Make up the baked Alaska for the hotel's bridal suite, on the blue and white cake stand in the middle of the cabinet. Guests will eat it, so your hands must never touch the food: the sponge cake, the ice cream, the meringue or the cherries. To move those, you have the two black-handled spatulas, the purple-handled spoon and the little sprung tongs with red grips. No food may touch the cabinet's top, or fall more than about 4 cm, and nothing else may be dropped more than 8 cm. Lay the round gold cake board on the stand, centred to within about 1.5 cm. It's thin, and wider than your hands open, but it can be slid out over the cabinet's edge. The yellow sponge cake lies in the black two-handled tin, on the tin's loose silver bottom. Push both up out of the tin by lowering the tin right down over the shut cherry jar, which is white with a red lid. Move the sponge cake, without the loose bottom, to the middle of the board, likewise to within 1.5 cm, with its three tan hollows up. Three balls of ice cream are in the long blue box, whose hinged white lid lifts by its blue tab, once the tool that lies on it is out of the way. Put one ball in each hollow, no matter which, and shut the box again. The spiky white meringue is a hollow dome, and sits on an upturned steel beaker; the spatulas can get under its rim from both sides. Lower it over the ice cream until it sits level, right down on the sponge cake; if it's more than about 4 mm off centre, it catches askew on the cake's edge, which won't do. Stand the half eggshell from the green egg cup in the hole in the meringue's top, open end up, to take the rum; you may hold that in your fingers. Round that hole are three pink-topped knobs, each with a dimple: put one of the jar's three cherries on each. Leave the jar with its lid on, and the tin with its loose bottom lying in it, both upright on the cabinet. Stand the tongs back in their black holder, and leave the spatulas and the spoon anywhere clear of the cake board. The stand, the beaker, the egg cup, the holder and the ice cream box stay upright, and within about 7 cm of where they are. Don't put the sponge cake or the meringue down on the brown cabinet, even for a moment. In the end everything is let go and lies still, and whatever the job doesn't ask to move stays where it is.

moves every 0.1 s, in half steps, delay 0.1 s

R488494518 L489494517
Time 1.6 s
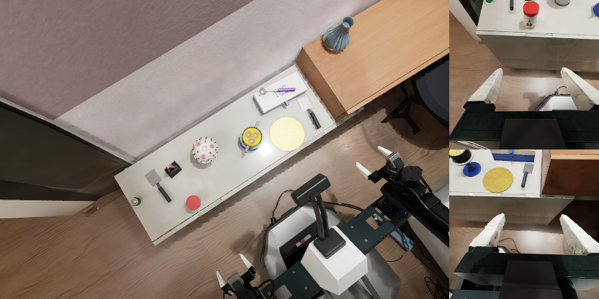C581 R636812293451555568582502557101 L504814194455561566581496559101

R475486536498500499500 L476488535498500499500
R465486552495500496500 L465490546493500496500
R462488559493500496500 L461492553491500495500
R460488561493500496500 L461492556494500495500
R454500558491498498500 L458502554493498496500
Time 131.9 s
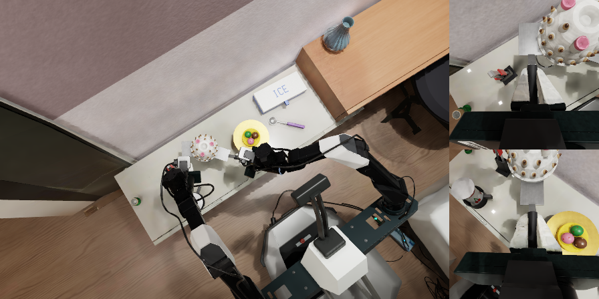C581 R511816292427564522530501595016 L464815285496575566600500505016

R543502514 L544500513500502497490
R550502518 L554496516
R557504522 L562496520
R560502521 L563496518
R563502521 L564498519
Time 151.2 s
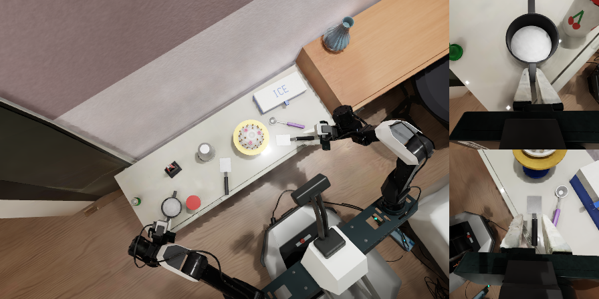C581 R580828314423564496495501600035 L441850231515571569598501478012

hold
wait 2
L500502500500498500520
L500502500500498500520
L503500500500500500515
hold
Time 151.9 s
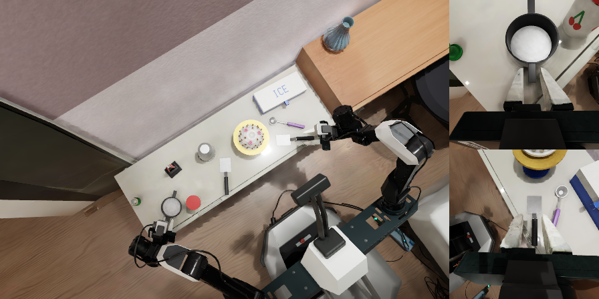C581 R580828314423564496495501600035 L441850232515570570598501478030

hold
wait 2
L499478502
L499456502
L477442509502492504508
L459440515503484505508
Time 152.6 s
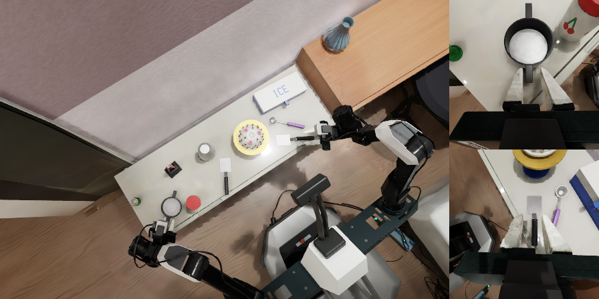C581 R580828314423564496495501600035 L441847232515571569598498480032

L442460522506474505505
L431476526505468504500
L431486526505468504511
L431488526505468504510
L435488529505470504505
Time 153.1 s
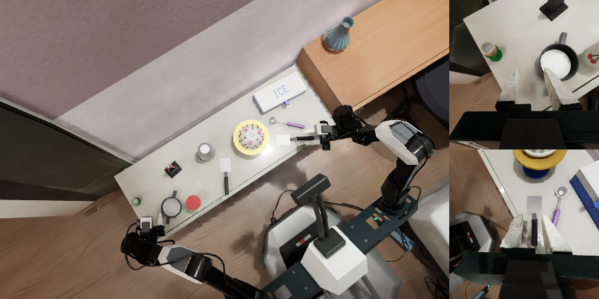C581 R580828314423564496495501600035 L427838238496568573600500506046

L441488527505474504500
L457490521505482504500
L466492516503484503507
L469494513503484500507
L473494514503488500500
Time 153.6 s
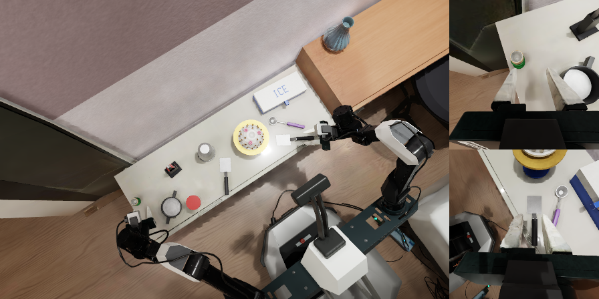C581 R580828314423564496495501600035 L415836243479565573596500528054

L475496511502490501500
L480496509502492501500
L486498507
L488498505502494501500
L485498506500492500500
